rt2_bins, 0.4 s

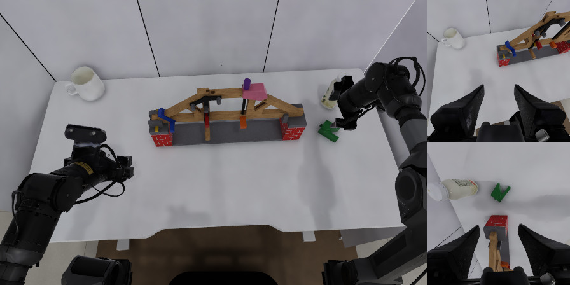R 419 -304 174, 24 9 -97, -97 4 -23, 76. L 239 267 249, 60 -11 -80, -16 -99 1, 59. Camera -5 23 834, 44 2 -90, 1 -100 -2

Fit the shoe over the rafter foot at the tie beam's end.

0 129 101 100 153 144 82 60 128 128 128 128 128 128 103
